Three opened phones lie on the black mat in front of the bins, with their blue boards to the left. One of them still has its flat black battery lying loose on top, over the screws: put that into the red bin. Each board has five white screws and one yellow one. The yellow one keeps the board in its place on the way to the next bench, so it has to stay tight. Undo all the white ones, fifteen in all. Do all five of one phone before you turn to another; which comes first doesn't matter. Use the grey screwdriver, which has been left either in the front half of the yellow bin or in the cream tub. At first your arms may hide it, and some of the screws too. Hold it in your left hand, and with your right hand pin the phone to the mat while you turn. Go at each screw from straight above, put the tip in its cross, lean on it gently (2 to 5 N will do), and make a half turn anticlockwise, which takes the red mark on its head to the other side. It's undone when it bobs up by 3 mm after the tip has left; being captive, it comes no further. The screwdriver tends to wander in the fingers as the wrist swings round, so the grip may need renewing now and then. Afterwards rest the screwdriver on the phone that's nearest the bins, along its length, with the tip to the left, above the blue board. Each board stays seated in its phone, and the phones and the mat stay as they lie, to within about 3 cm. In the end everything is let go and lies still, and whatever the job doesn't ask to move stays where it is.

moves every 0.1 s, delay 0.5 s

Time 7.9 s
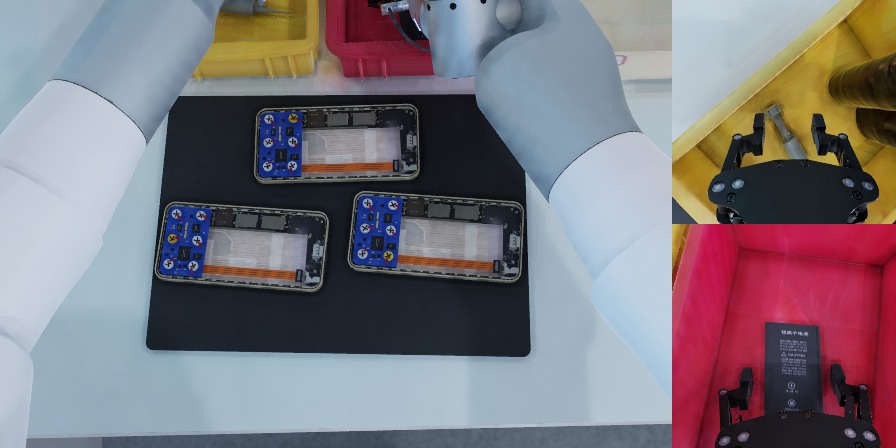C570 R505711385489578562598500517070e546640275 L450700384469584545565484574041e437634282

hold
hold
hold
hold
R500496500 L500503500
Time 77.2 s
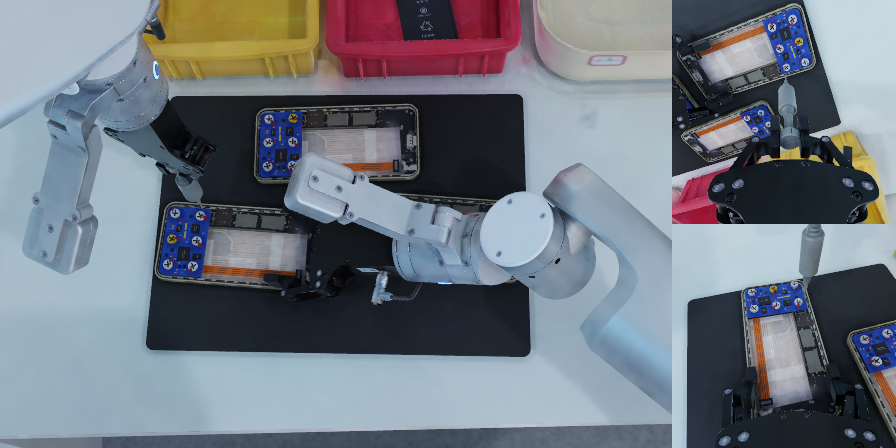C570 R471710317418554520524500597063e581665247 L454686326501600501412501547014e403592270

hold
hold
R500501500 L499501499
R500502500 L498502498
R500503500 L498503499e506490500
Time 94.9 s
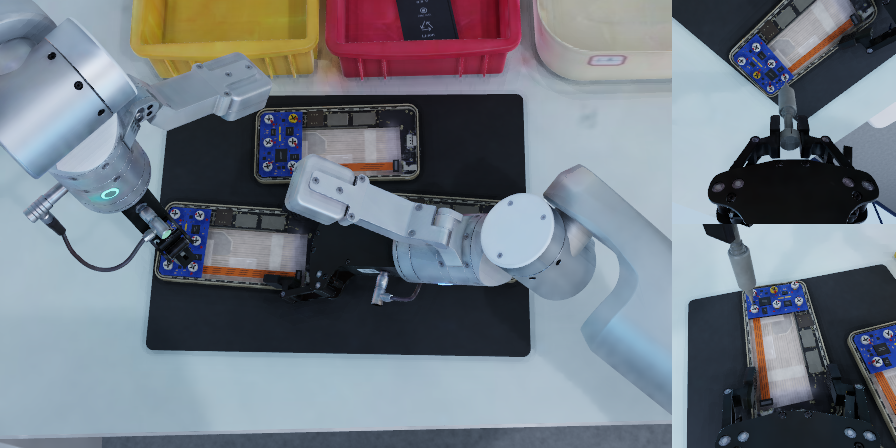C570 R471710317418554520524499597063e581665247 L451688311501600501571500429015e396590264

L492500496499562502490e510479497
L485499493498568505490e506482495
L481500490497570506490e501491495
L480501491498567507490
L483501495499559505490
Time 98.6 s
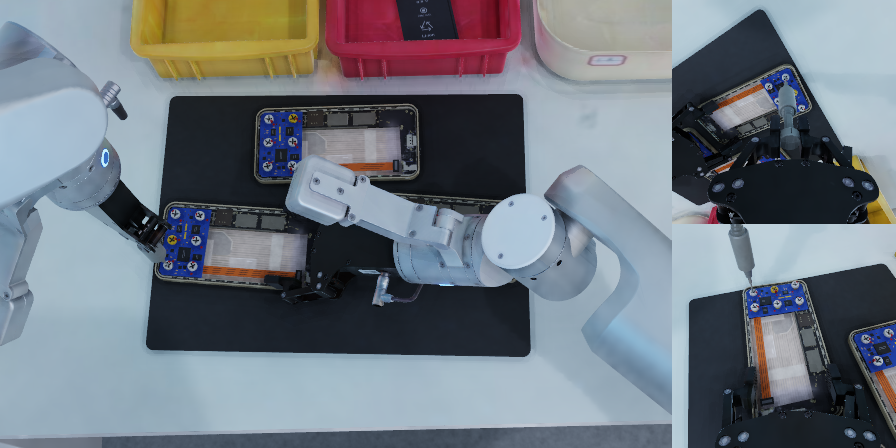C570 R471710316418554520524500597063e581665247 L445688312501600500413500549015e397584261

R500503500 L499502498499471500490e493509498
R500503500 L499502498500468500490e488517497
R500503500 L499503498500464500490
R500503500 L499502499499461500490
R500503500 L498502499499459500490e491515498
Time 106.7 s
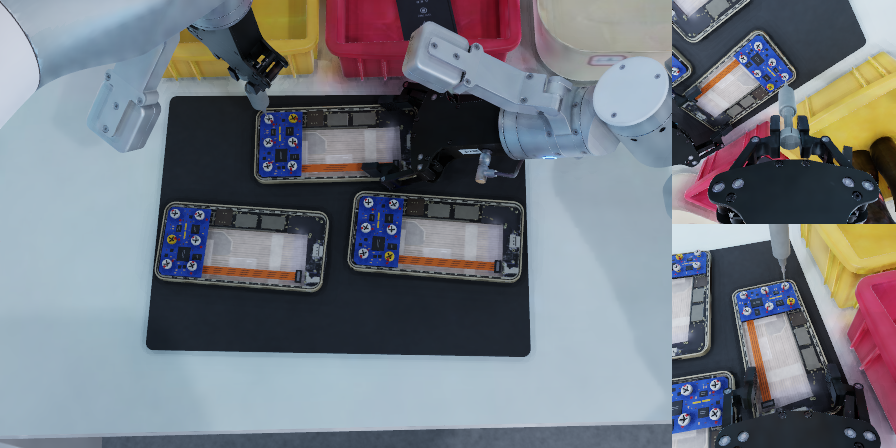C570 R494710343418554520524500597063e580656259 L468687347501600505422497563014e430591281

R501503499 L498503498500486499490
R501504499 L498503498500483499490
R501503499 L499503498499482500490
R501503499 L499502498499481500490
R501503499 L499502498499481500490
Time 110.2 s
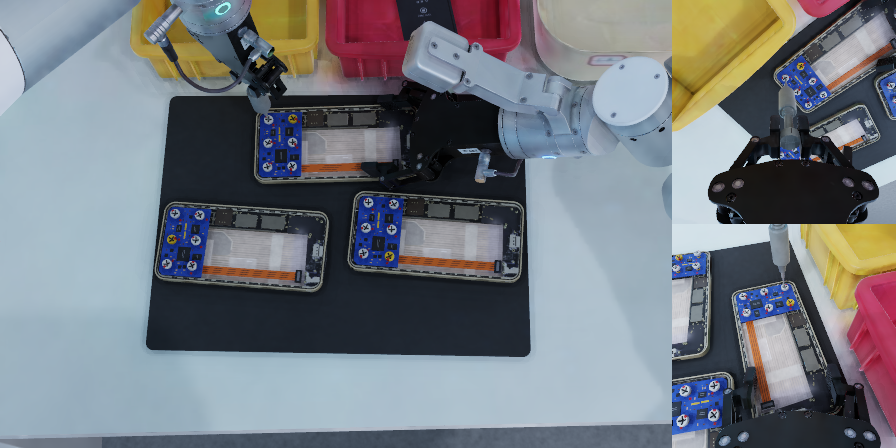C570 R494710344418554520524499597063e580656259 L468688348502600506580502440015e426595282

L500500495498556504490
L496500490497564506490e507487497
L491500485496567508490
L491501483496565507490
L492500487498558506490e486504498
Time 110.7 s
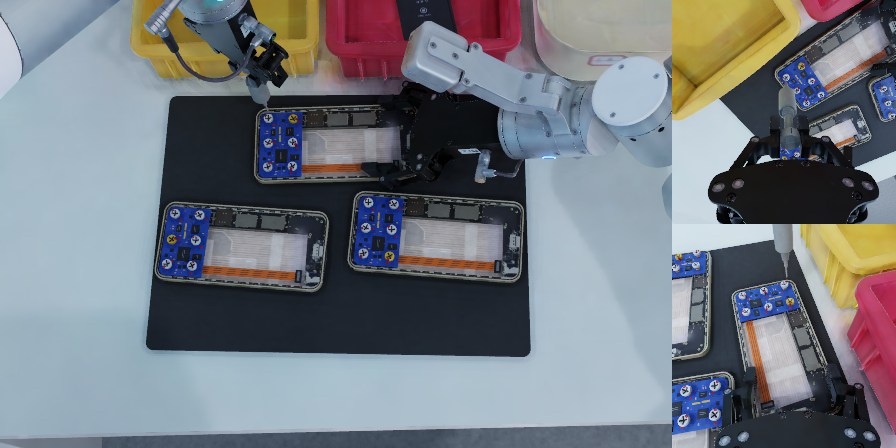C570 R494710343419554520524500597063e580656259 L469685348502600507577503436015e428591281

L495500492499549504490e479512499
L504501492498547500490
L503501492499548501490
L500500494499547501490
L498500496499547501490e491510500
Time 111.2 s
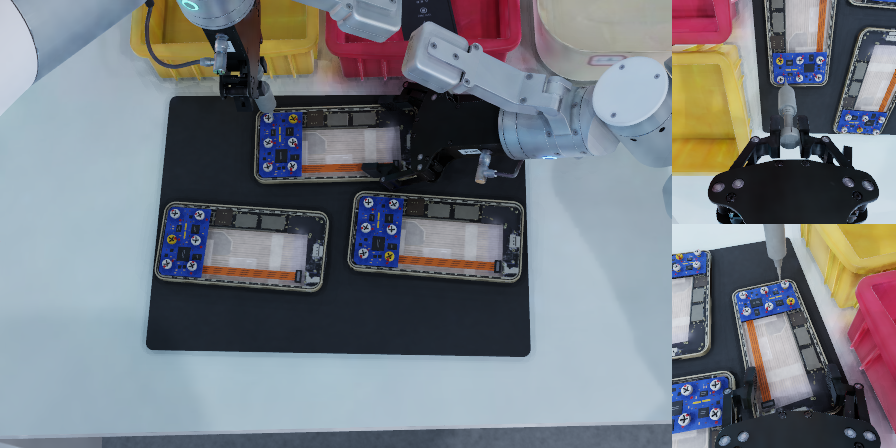C570 R494710343419554520524500597063e581656259 L468685346501600504485504401015e432585280

L498501499499547501490e490514502
L502503498498546499490
L502503499499547500490
L500502500499547500490
L502503500498546499490
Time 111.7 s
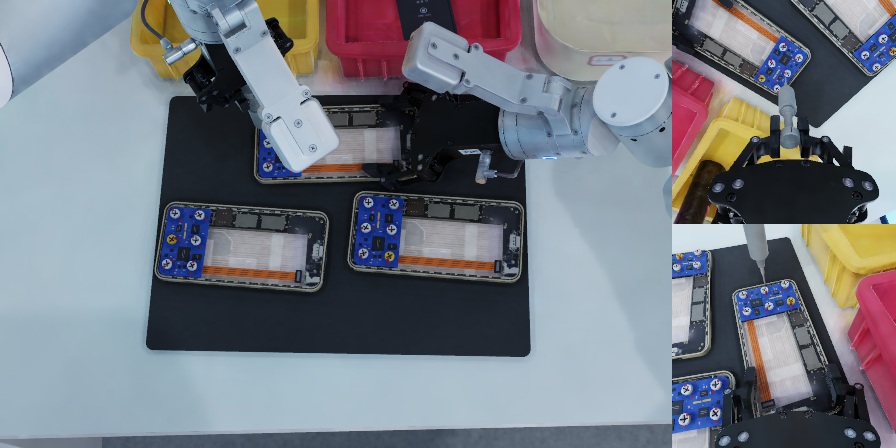C570 R494710343419554520524500597063e581656259 L468685342500600502412501453014e427588280

L501503500498549500490
L494500497498540503490e515484500
L491499492496530504490e511488499
L491499491496520504490e508491499
L493499494497510503490
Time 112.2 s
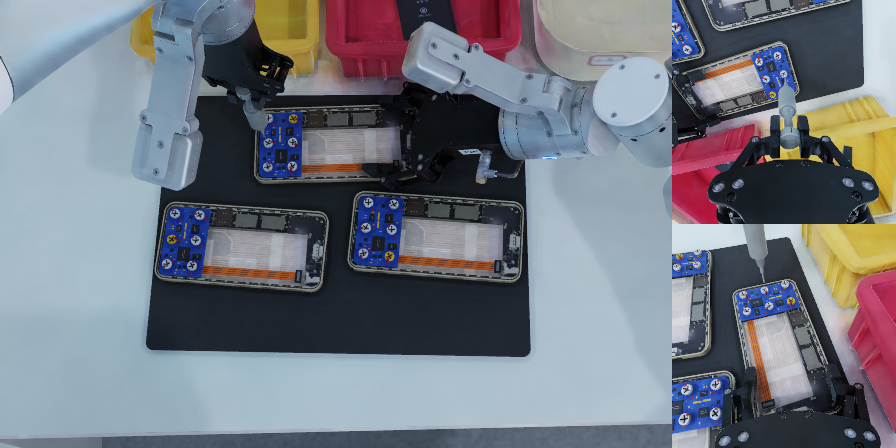C570 R494710343419554520524500597063e581656259 L469686343501600502406500535014e424594281

L497500499
hold
hold
hold
R500501500 L498501501
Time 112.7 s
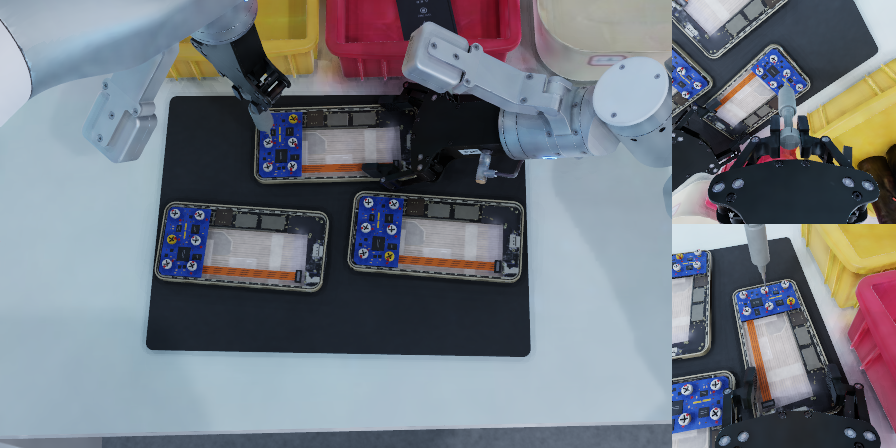C570 R494710343419554520524500597063e581656259 L468686342500600500427500568014e428590281

R500502500 L498503500
R500503500 L499505500
R500504500 L499506500
R500504500 L500506499
R500504500 L500505500e504498500
R500504500 L499504499500493500490e501498500
R500504500 L498503497500487500490
R500504500 L499502497500484500490
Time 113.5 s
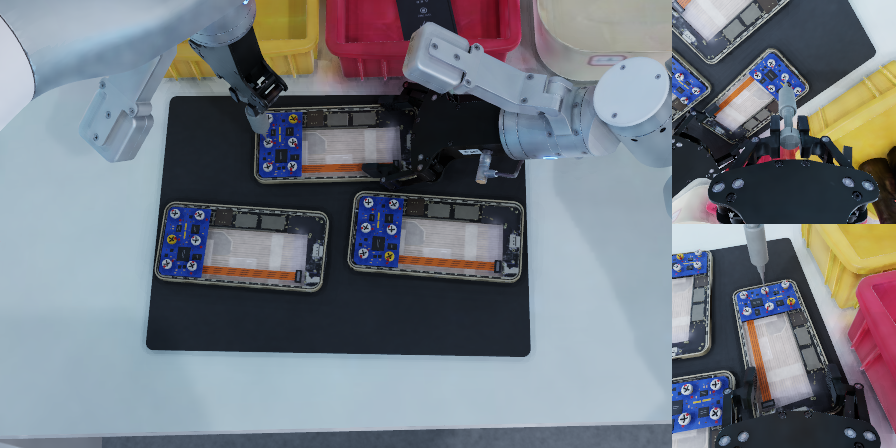C570 R494710343418554520523499597063e581656259 L468687342500600500427500568014e428590281

R500504500 L499503497499482500490
R500504500 L499503498499482500490
R500504500 L499502498499482501490
R500503500 L499502497500482501490e501499500
R500504500 L499503497500481501490e496502500
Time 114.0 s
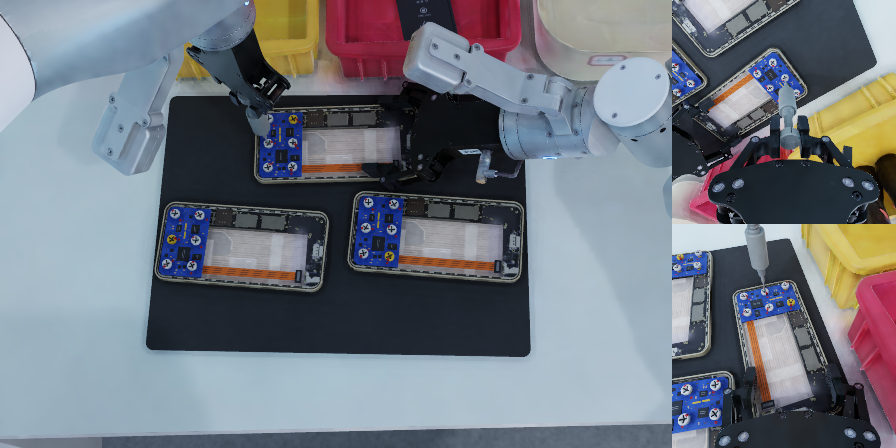C570 R494711343418554520523500597063e580656259 L468688342500600501418500557015e429590281

R500504500 L499503498499479500490
R500504500 L499503498499478500490
R501504500 L500503498499476500490e494504500
R501503499 L500503497500475500490e488509500
R501503499 L500503498500471500490
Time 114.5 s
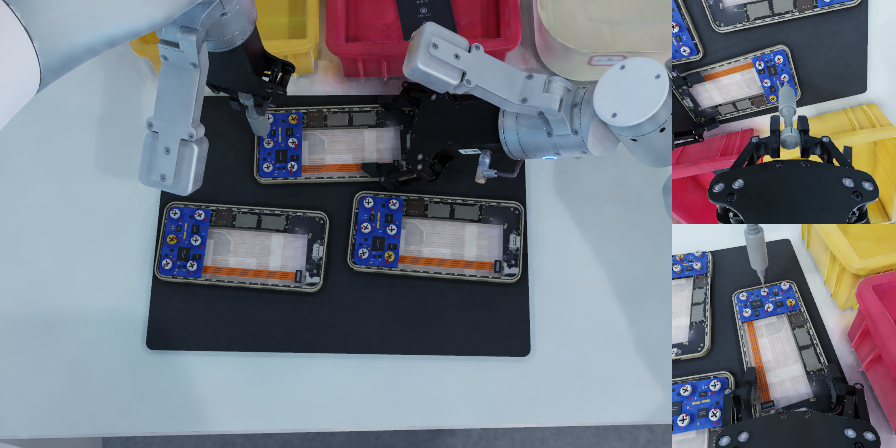C570 R494711343418554520523500597063e580656259 L468688342500600501403500525015e431587281

R500504499 L500503498499468500490
R500503500 L500503498499464500490e488512501
R501503500 L499503498499460500490e485514501
R501503499 L500503497499458498490
R501503499 L500503497499458499490
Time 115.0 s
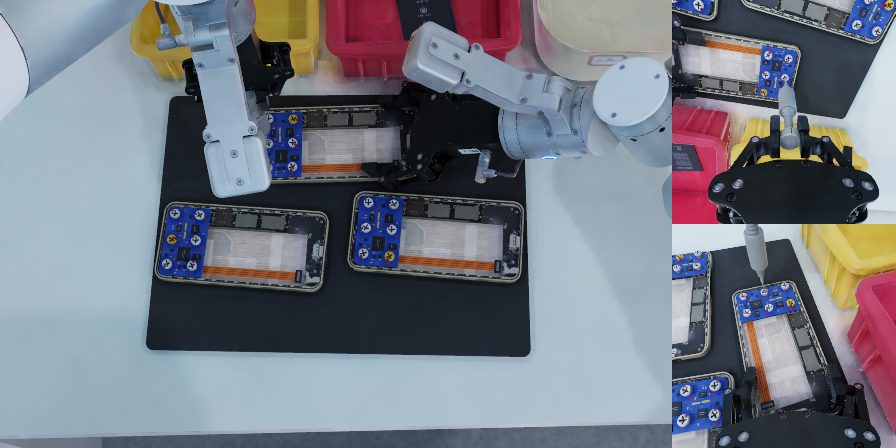C570 R494710343418554520524500597063e580656259 L468688342500600501402501479015e429588280

R501503499 L500503498499458500490
R501503499 L500503498499458500490
R501503499 L499503498499461500490e495510501
R501503499 L499503498499464500490e494511501
R501503499 L499503498499467499490
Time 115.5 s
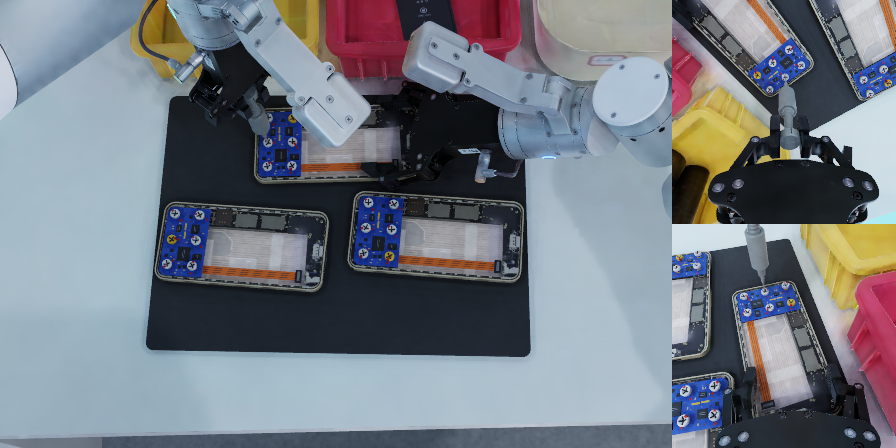C570 R494711343418554520524500597063e580656259 L468688342501600501449501414015e425592281

R501503499 L499503498500470500490
R501503499 L500503498500473500490
R501503499 L500503498499476500490
R501503499 L499503498499478499490
R501503499 L499503498499479499490
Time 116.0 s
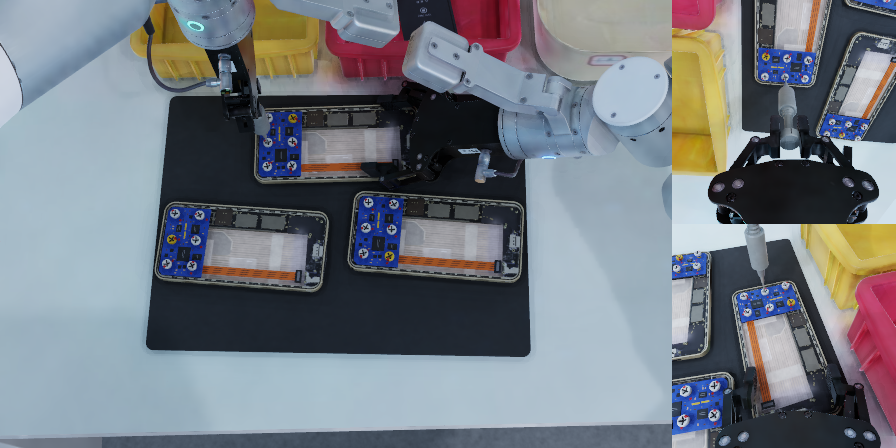C570 R494711343418554520524500597063e580656259 L468688342501600501519501402014e424595281

R501503499 L500503498499479499490e513479500
R501503499 L500503498499480501490e518476500
R501503499 L500503499499482501490
R501503499 L500503500499485501490
R501501499 L500494499500493501490
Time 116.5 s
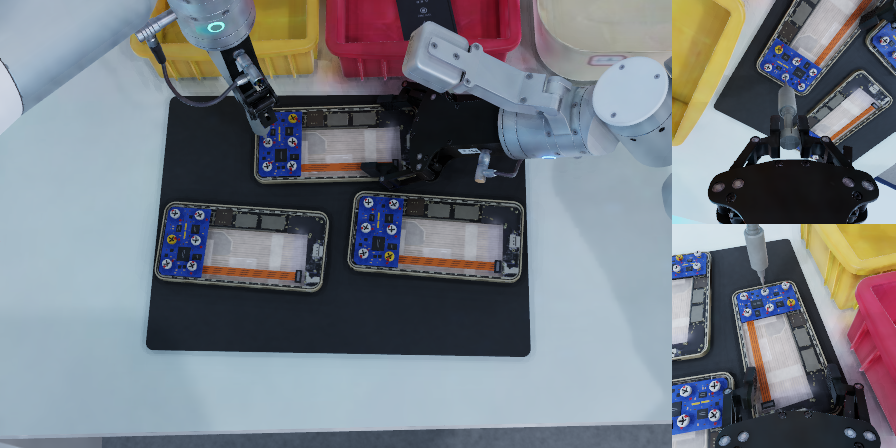C570 R494711343418554520524500597063e580656259 L468688342501600501558501418014e423599282

R501499499 L500486499
L500488498500521500490
L500495499500542500490
L501500493499554500490e504487496
L497500489498560503490
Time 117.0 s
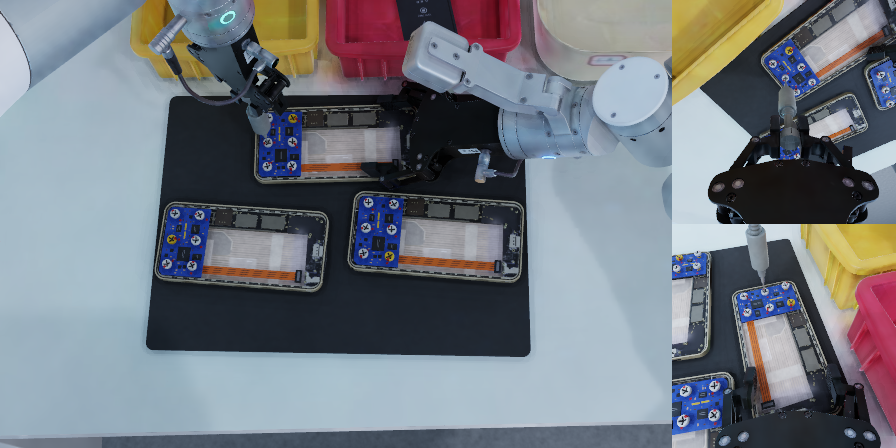C570 R494711343418554520524500597063e580656259 L468688343501600501580500440014e428592282

L495500486497560503490
L494499489499552503490e487501497
L496499492500547501490e479509498
L505501490498547498490
L503501491499547500490
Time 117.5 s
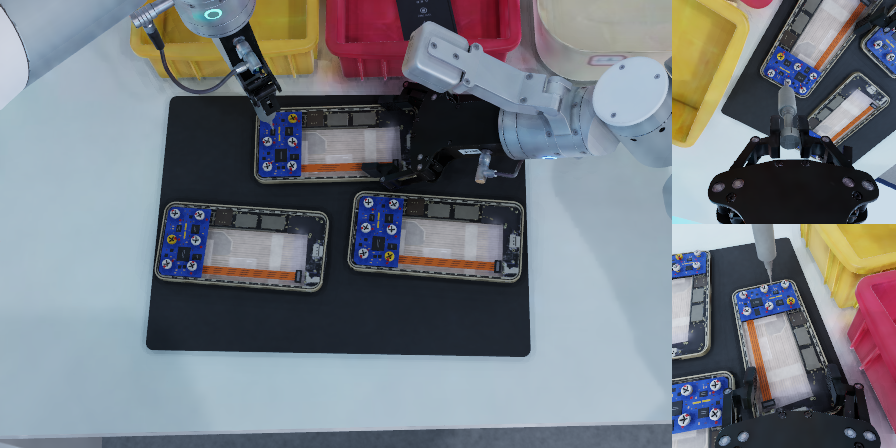C570 R494710343418554520524500597063e581656259 L469685343503600503540502408014e429587280

L500500492499547500490
L499500494499546500490e486510499
L499500495500546500490e485513500
L504502494499547498490
L503502496499547499490
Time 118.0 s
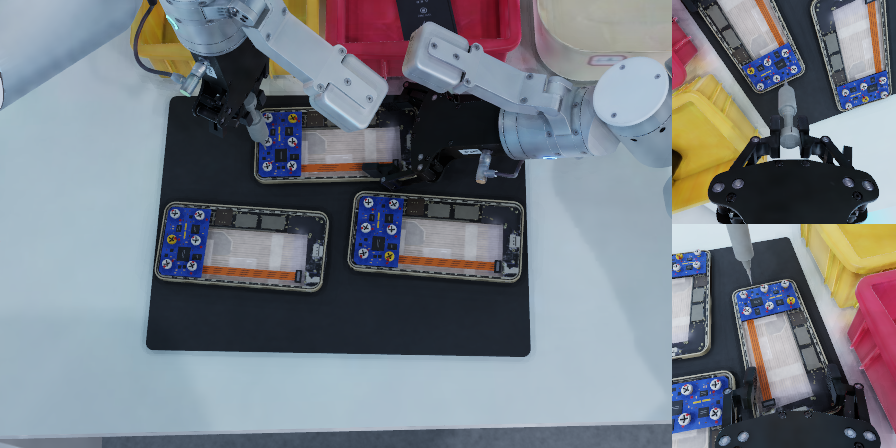C570 R494710343419554520524500597063e581656259 L468685339500600501445501417014e426586279

L501503498499547500490
L501503499499546500490e487528503
L502503498499546499490e505497501
L505503498498547497490
L497500497499537501490e511482499
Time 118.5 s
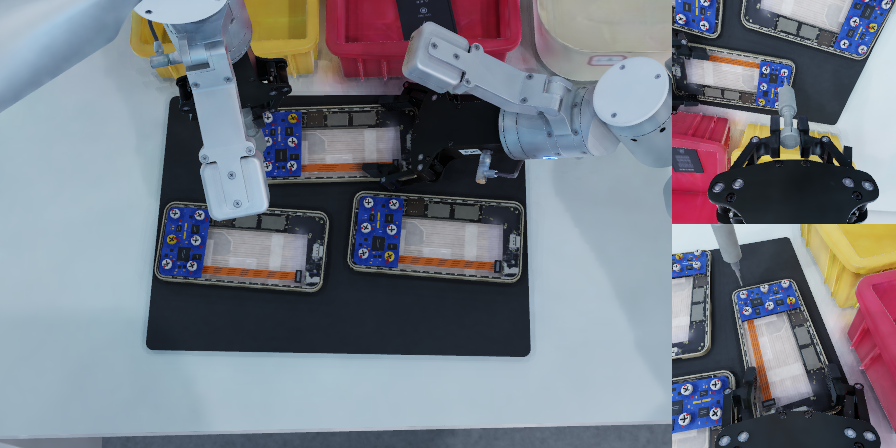C570 R494710343419554520524500597063e581656259 L468685336500600500400500493014e422589279

L493499492497528503490e507488499
L492499490496518503490e505492499
L496499494498507502490
hold
hold
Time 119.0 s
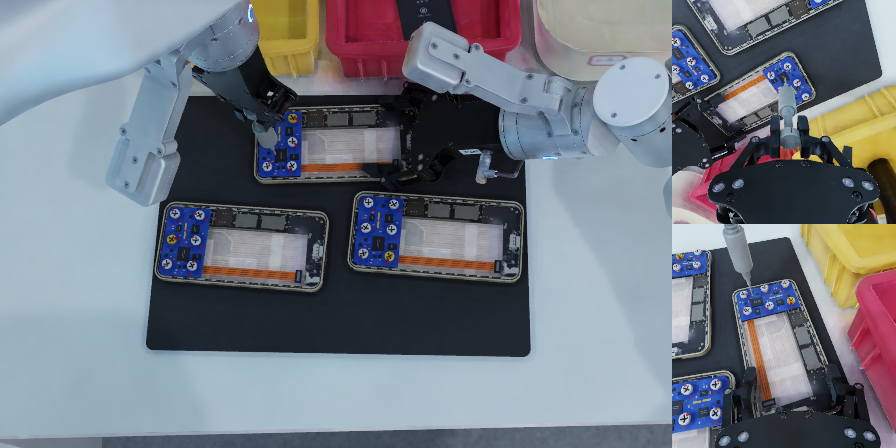C570 R494710343419554520524500597063e581656259 L470686338502600503417500556014e421592279

hold
hold
R499501500 L500502500
R500502500 L499504500
R500503500 L499505500
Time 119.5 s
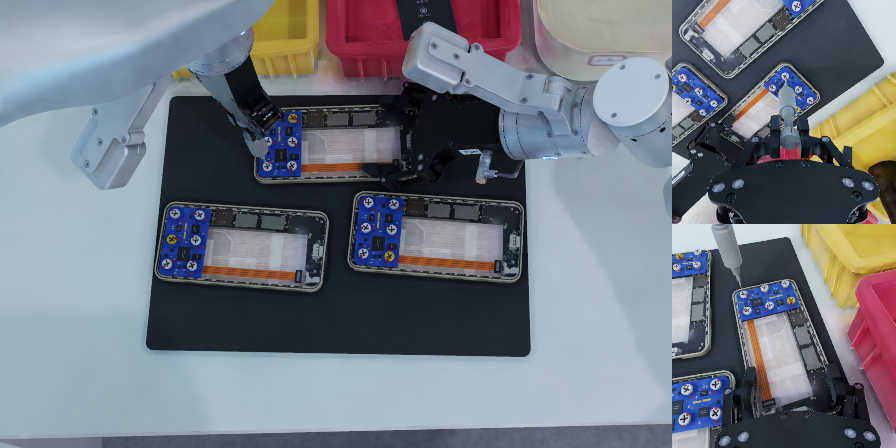C570 R494710343419554520524500597063e581656259 L468686336500600500429500571014e422589279

R500504500 L499505500e510491500
R500504500 L499506500e511490500
R500504500 L498504501
R500503500 L498504499499493500490
R500503500 L497503498499486500490
R500504500 L497503498500483500490
R500504500 L497503498500482501490
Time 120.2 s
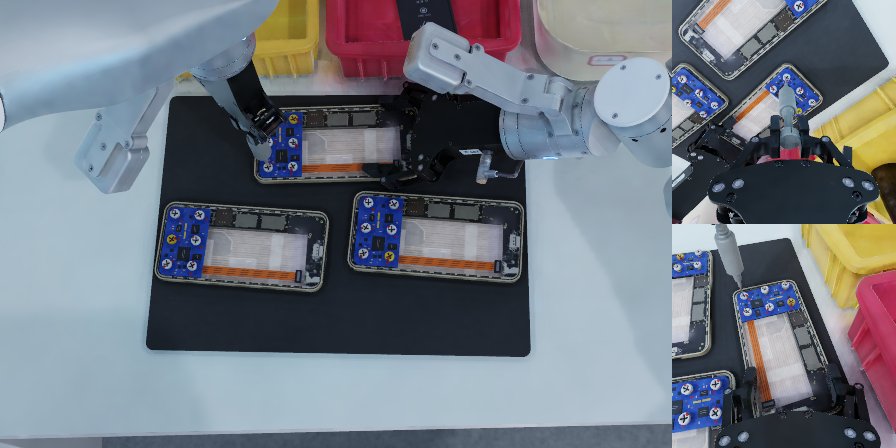C570 R494710343418554520523499597063e581656259 L468688336500600500429500571014e424589279

R500503500 L498503498499482501490
R500503500 L498503498499482501490
R500504500 L497503498500481501490e499500500
R500504500 L498503497500480501490e495504500
R500503500 L498503498499478500490
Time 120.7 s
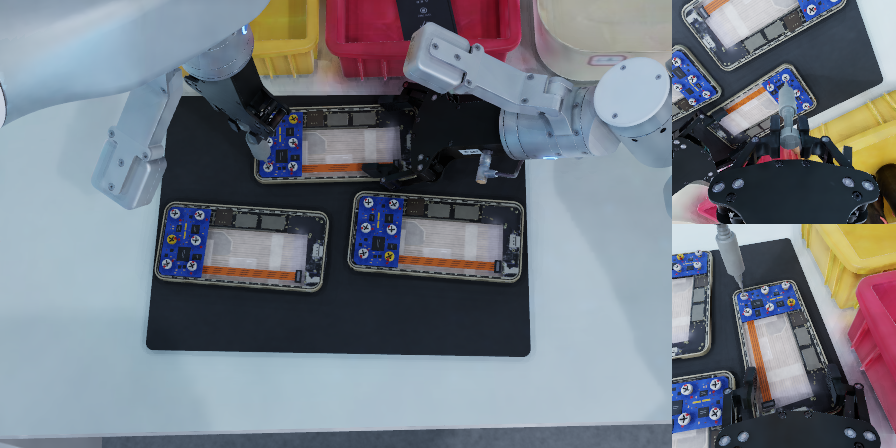C570 R494711343418554520523499597063e580656259 L468688336501600500414501551014e425587279

R500503500 L498503498499477500490
R500504500 L498503498499474501490e494504500
R500504500 L499503498499472501490e488510501
R500503500 L499503498499468500490
R500503500 L499503498500464500490
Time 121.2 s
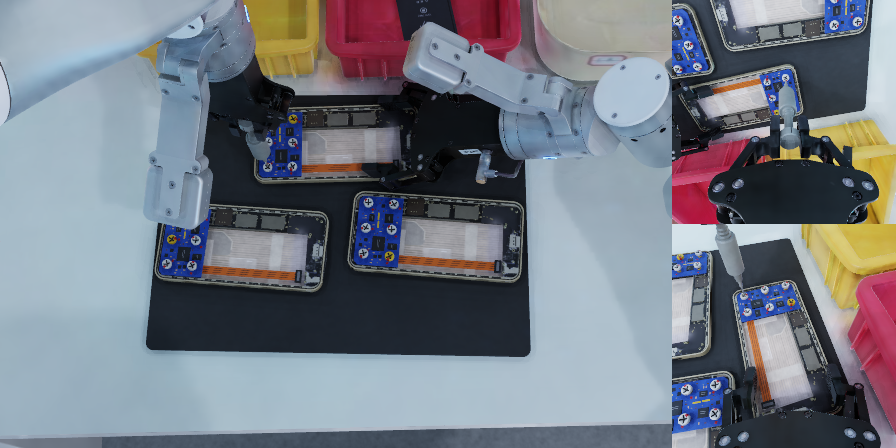C570 R494711343418554520523500597063e580656259 L468688336501600500402501520015e427584279

R500504500 L499503498500461500490e487512500
R500504500 L499503498499458500490e485516501
R500503500 L499503498499457499490
R501503500 L499503498499458500490
R501504500 L498503498499458500490
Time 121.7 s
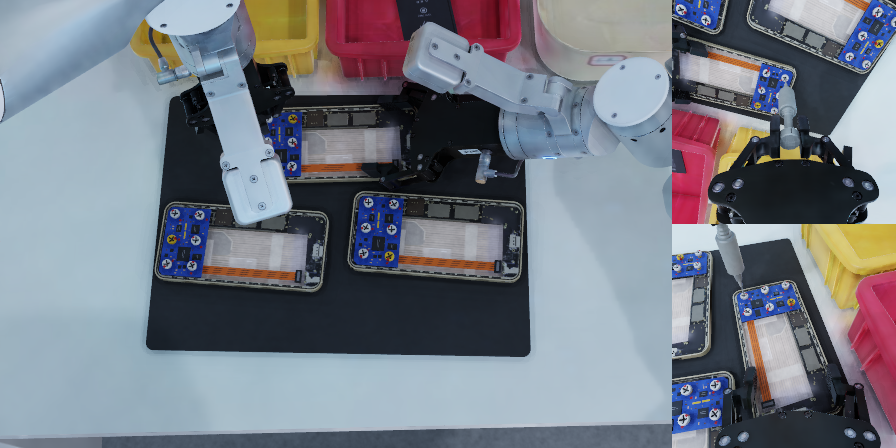C570 R494711343418554520523500597063e580656259 L468688336500600500406500465015e425586279

R500504500 L498503498499459500490
R501503500 L498503498500463500490e493512501
R501503500 L498503498500466500490e492514501
R501504500 L499503498499469500490
R501504500 L499503499499473500490
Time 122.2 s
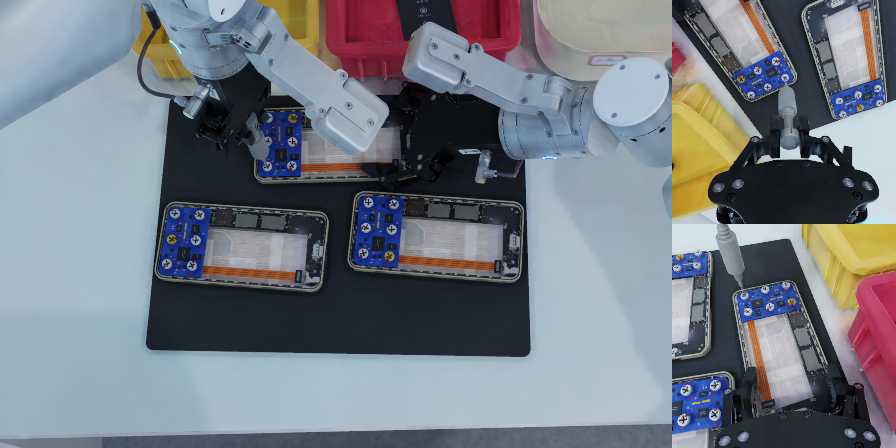C570 R494711343418554520523500597063e580656259 L468688336501600500460501408015e422589279

R501503500 L499503498499475500490
R501503500 L499503498499477499490
R501504500 L499503498499479499490
R501504500 L499503498499479500490
R501503500 L499503499499481500490
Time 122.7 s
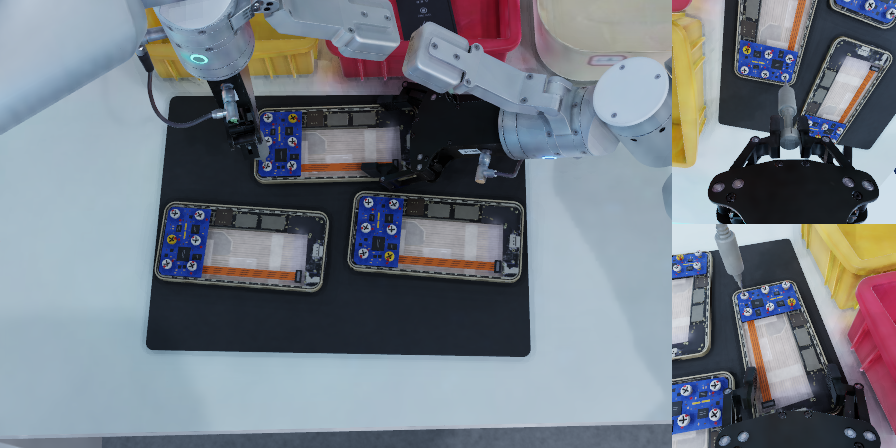C570 R494710343418554520523500597063e580656259 L468688336500600501524501403015e420594279

R501503500 L499503499499481501490
R501504500 L499503499499484501490
R501503500 L500503499500487501490
R501501500 L500494499500493500490
R501499500 L499486499e508481496
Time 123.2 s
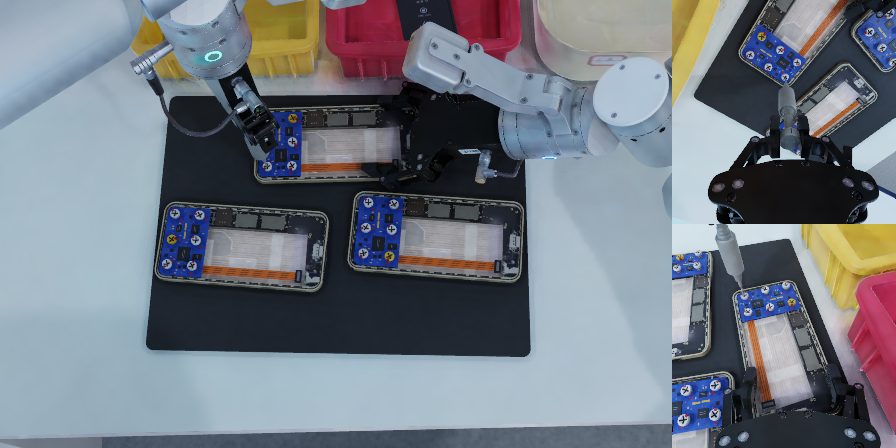C570 R494711343418554520523500597063e580656259 L468688336501600501561500421014e419596280

L500489499500520501490e508484497
L499495502501541501490
L503500497499553501490
L501500494498560502490
L498500492498561504490
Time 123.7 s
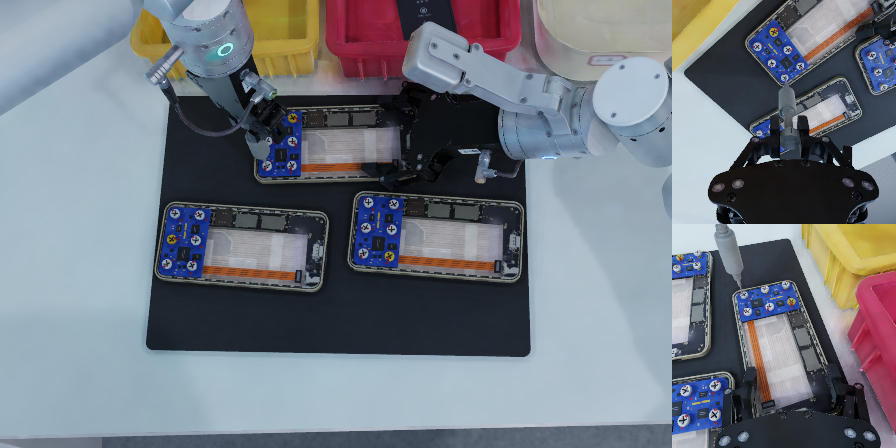C570 R494711343418554520524500597063e580656259 L468687336501600500577499437014e423590280

L497500495499552504490e491508501
L502500498499547502490e484516503
L510502497498547498490
L508501499499546499490
L505500500499546500490
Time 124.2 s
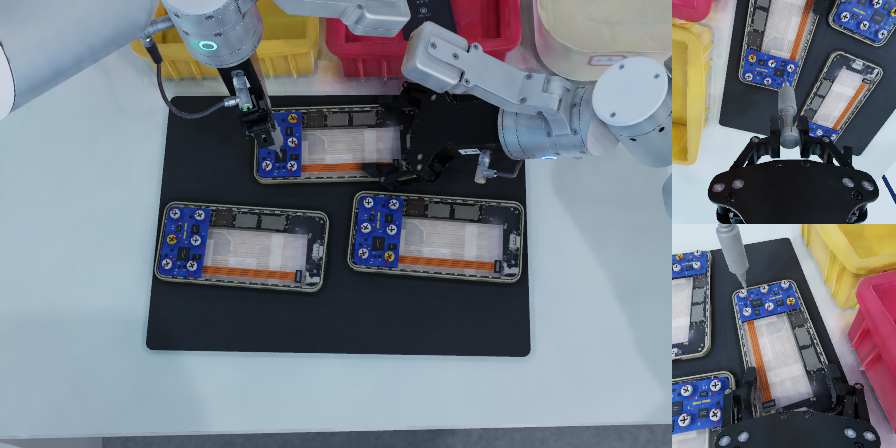C570 R494710343418554520524500597063e580656259 L470685336502600501503501400014e428583278

L503501500500547500490e495510502
L503501500500546500490e493512502
L505502499499545499490
L504502500499545499490
L501503500499546499490
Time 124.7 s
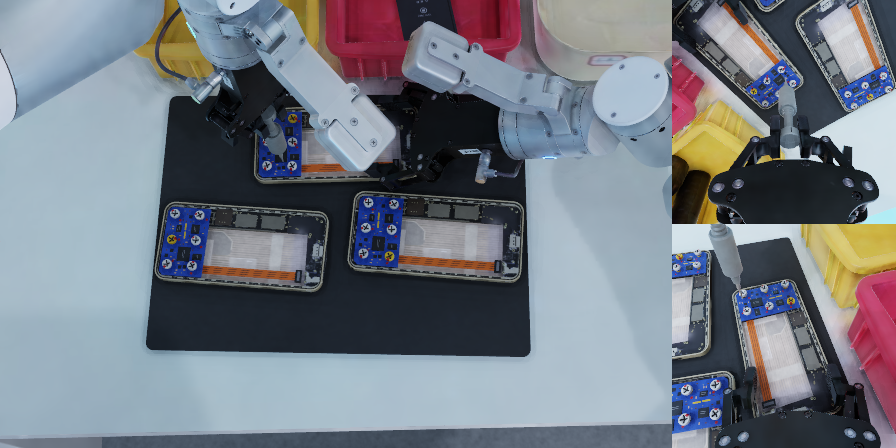C570 R494710343418554520524500597063e581656259 L472685336500600500429500430014e427585279

L501503500499547499490e487527503
L501503498499546499490
L504504497499547498490
L496501497499537502490e510485499
L493500492497527503490e507490499
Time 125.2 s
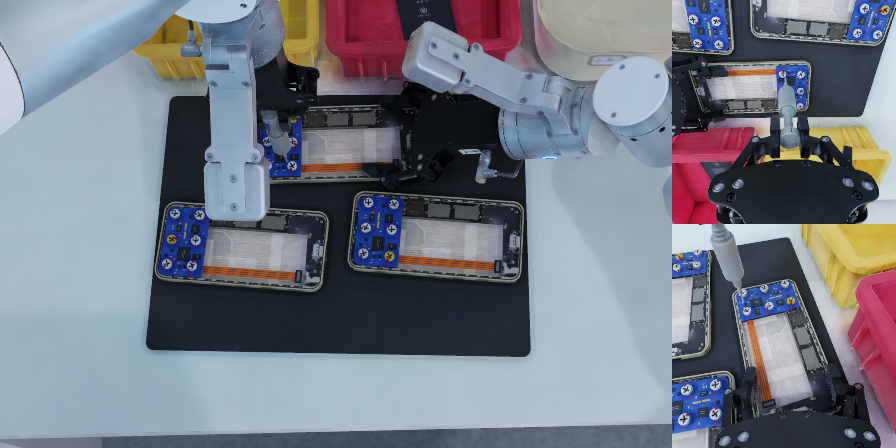C570 R494710343418554520524500597063e581656259 L473685336499600500401499513014e426589280

L493500492497516503490e504494499
L495500496498506502490
hold
hold
hold
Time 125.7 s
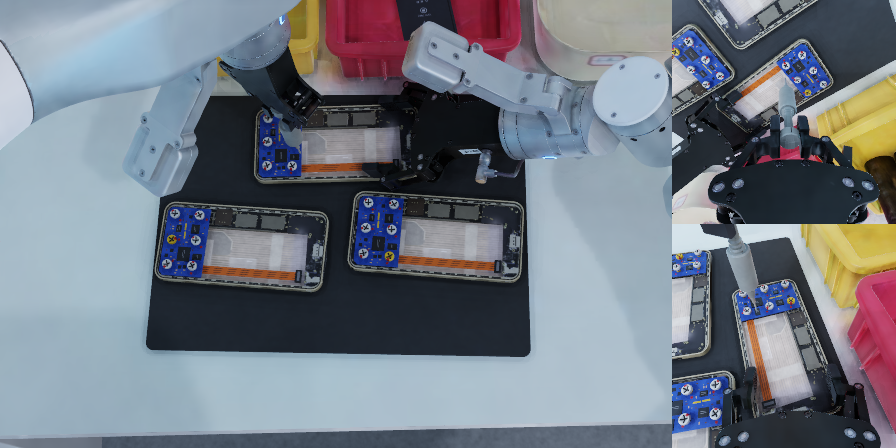C570 R494710343418554520524500597063e581656259 L475686337502600501427500568014e426591281

hold
R499501500 L500501500
R499502500 L500503500
R500503500 L500505500
R500504500 L500505500e510491500
